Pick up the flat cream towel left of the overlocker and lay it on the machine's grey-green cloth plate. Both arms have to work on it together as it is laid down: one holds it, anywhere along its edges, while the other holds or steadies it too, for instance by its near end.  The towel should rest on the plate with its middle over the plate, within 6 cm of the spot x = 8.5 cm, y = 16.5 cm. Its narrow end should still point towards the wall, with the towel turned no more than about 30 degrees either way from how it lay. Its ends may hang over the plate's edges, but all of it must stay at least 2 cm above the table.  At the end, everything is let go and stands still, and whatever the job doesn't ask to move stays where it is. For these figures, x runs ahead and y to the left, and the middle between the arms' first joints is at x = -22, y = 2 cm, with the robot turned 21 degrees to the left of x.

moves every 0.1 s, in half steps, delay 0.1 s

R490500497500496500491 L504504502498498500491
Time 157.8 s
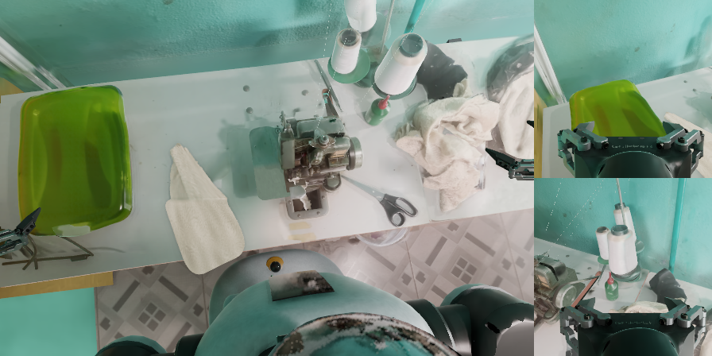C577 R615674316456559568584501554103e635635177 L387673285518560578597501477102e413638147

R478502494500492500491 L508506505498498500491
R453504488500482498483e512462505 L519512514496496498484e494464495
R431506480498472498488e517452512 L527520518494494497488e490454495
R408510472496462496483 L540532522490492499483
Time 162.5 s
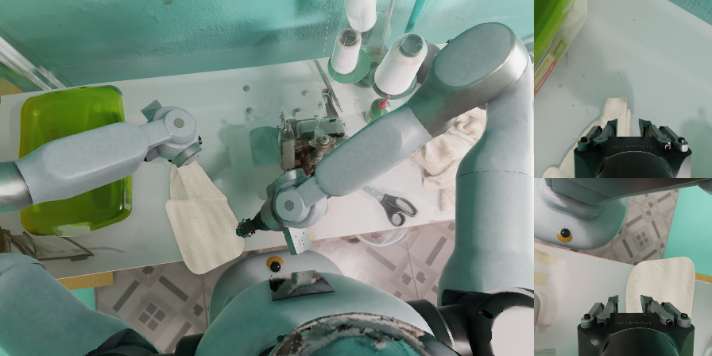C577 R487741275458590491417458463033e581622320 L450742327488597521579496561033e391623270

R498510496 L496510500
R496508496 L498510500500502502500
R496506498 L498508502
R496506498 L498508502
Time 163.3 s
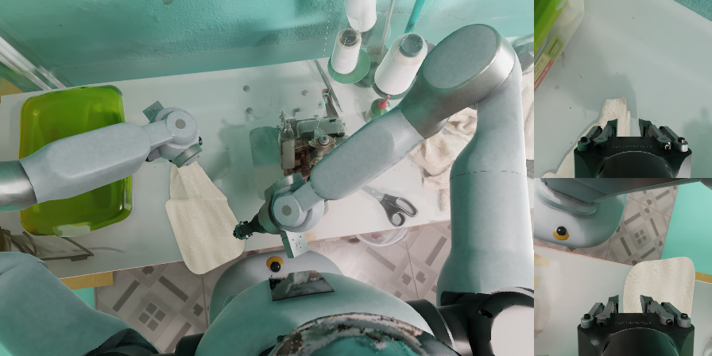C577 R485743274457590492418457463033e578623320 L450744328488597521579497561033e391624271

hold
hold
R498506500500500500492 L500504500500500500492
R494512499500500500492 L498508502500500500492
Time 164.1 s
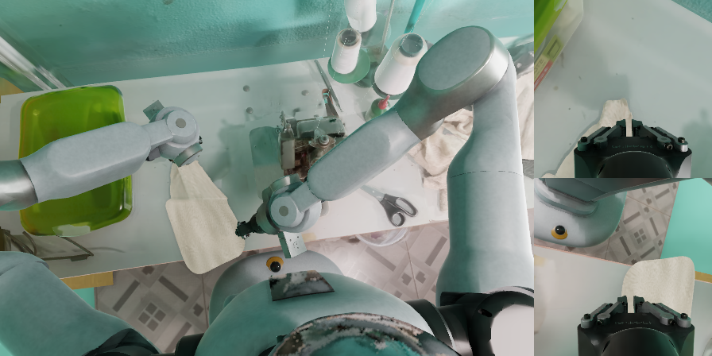C577 R484744275457590492418457462010e577624320 L450744328488597521579497561009e392624271

R504506498500500498492 L500504498500500500492
R504506498500500498492 L500502498500500500492
R504506498 L500502496
R504504498 L500502498
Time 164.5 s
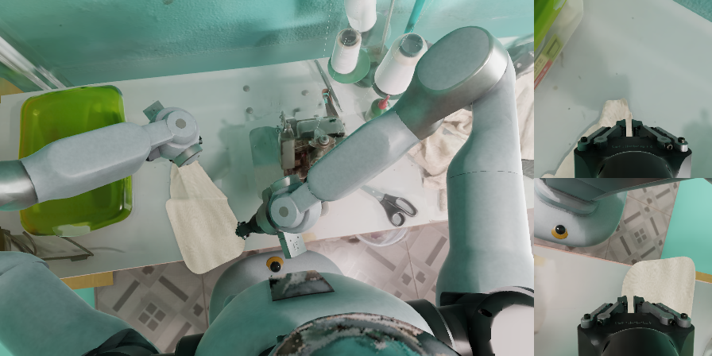C577 R484745275457590492418457462009e576624320 L450745328488597521579496561009e391624271

R504504498 L498502498
R504504498 L498502498
R504500498 L500500498500502498492
R504496498 L500496498502500496492
R504484498 L500486498507500491492
R502472498 L502478498509500487492
R502450498500502502492 L506460499509502487492
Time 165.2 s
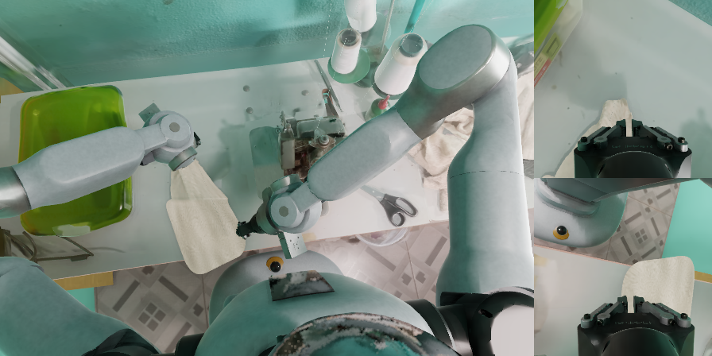C577 R484743274458590492417458462009e577622320 L450744328493597524579491561009e389623268

R502434498 L512444503509504489492
R502416500500504502492 L517424508506504495492e486464477
R502406498500504500492 L521414508502504498492e495462490
R502410498500504502492 L521418508502506500492
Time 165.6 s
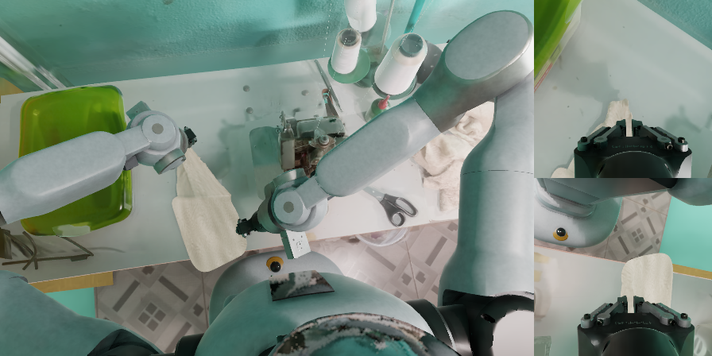C577 R485729274458590493416458465009e582614319 L453732328499596528580484558009e385619261

R502420496e539468489 L519426510502506500492
R504444496500502500492e531484493 L511446507
R500462496 L507464509e495504492
R498482496 L502482504e495512492
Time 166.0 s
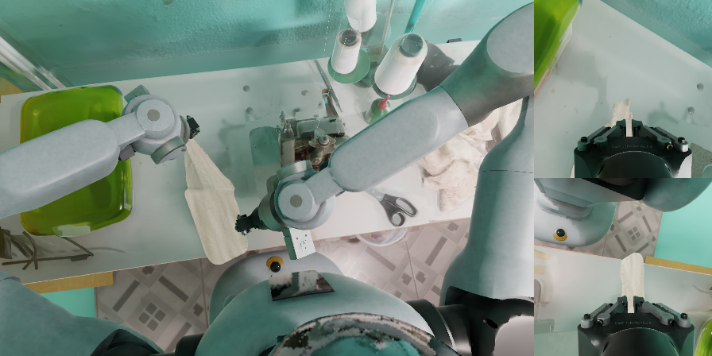C577 R486716275457590494415458467009e587608318 L456720329500596528582483555009e384615260

R500492498 L498492504
R502498496 L496496502
R502498496 L496496504
L496496504
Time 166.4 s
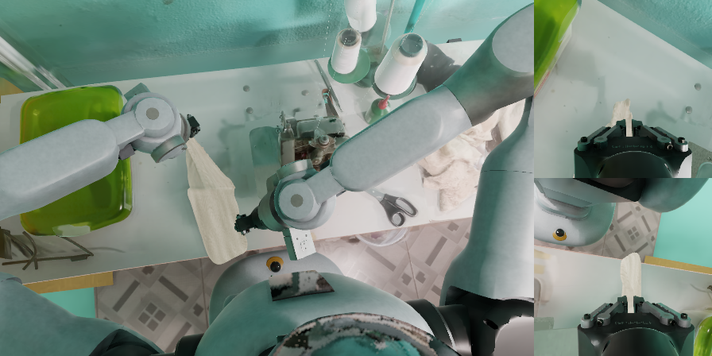C577 R486714274457590494415458467009e588607318 L457719329500596528582483555009e384616260

L496496504
L496496502
L498498502
hold
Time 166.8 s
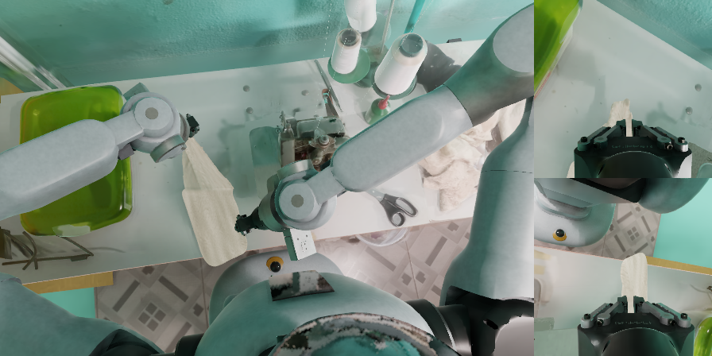C577 R486714274457590494416458467009e588607318 L456718329500596529581483556009e384616260

hold
hold
hold
hold
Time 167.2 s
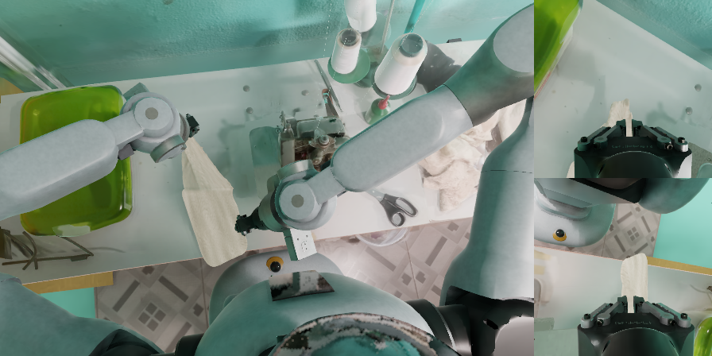C577 R486714274457590494416458467009e588607317 L456718329500596529581483556009e384616260

hold
hold
hold
R500494502502502502492 L506494505500502498492
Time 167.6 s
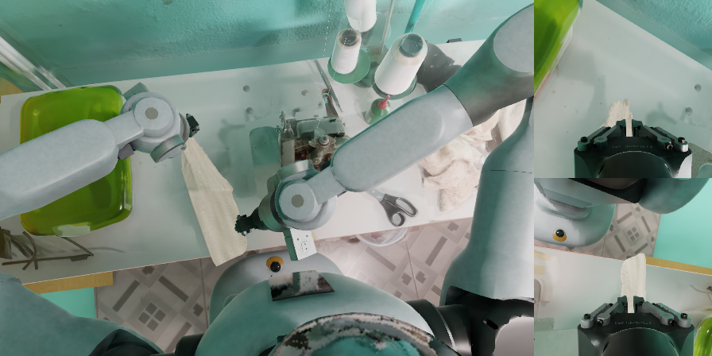C577 R486714274457590494416458467009e589607317 L456718329500596529581483556009e384616260

R502486504 L511486511502504498492
R511476509502506502492 L529478519502506498492
R519472512500510500492 L542472520500508500492
R531474515500514500492 L560472527500512500492
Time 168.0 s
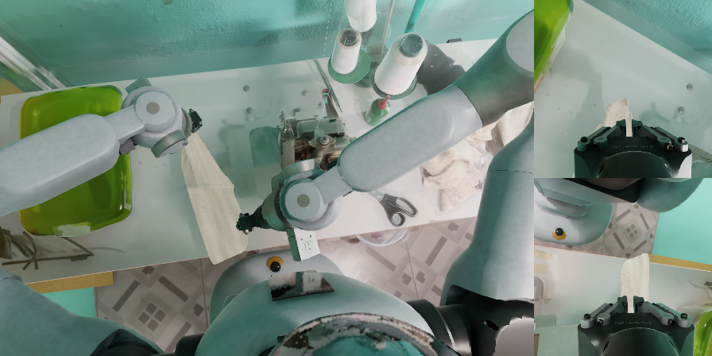C577 R487711275456590496415457470009e592605316 L460715332502596529583482553009e386616262

R536476521502516500492 L571476534500516500492e536514553
R544486522500518500492 L583488537500518500492e545522562
R546496524500520500492 L589498540500520500492
R548506522500518500492 L579506533500516500492
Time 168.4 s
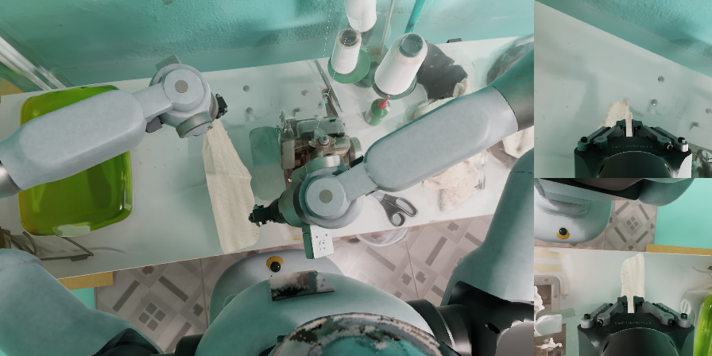C577 R495707279456590501412457480009e602603312 L475711339505595529589482542009e393617273

R546510520500512500492 L570508528500510500492
R545516514500508500492 L555514517498506500492
R541520510 L547516510e532526529
R540522505 L540520503e526528522
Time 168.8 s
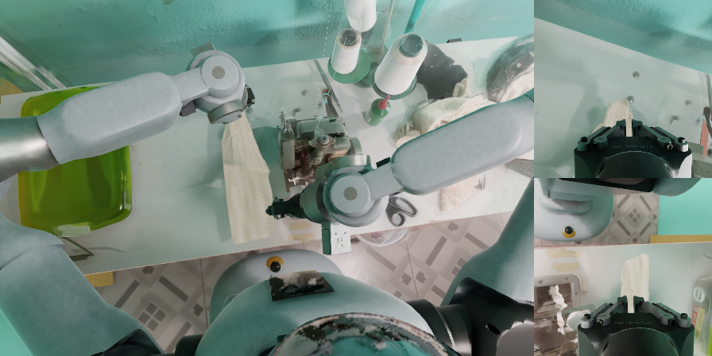C577 R504709283456590505411457487009e613603307 L488712344507595529592483536009e403618283

R540522505 L538520501
R538518507 L536514503
R534514507 L534512503
R528510506 L528508502
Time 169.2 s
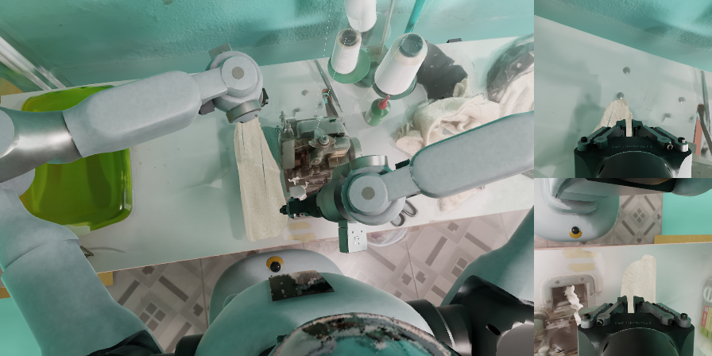C577 R511713284456590505411457487009e621604302 L495715345507596529592483536009e408622288

R524506504 L522506500
R516504503 L516504499
R510504501 L514502497
R506504501 L510502497
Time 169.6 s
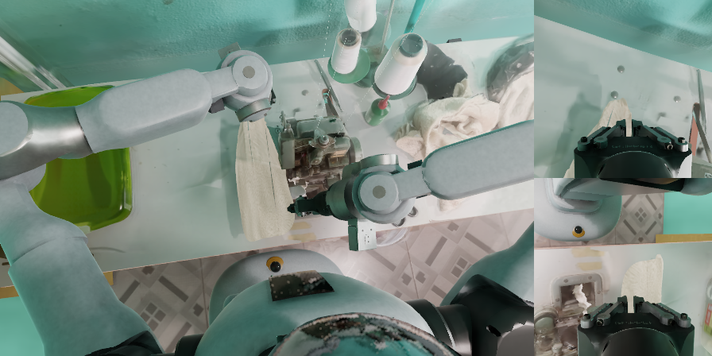C577 R515714285456590505411457487009e625604298 L498716346507596529592483536009e411622290

R504502500 L508502497
R504502498 L506502497
R504502498 L506502497
R504504500 L506502497
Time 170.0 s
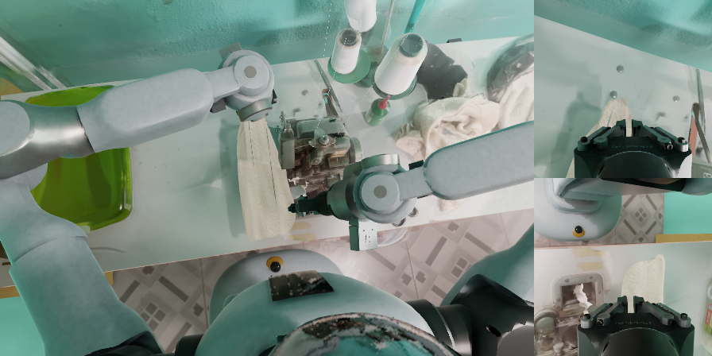C577 R515714285456590505411457487009e626604298 L498716346507596529592483536009e412622290

R502502500 L504502496
L502502496
L502502496
hold
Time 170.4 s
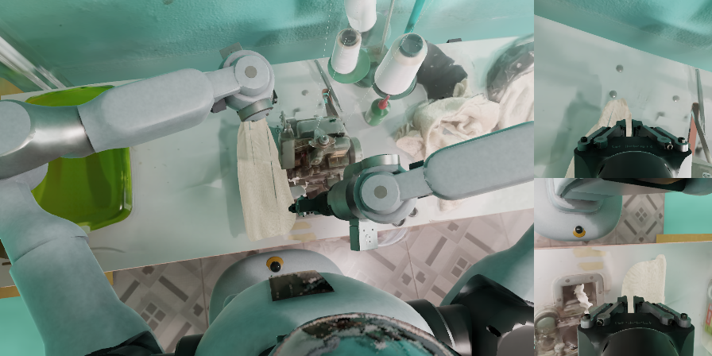C577 R516714285456590505411457487009e626604298 L499716346507596529592483536009e412623290

hold
hold
hold
hold
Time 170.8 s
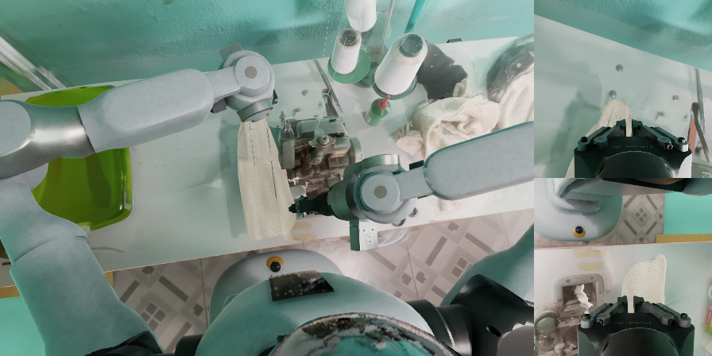C577 R516714285456590505411457487009e626604298 L499716346507596529592483536009e412623290

hold
hold
hold
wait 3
R500500500500500500520 L500500500500500500520
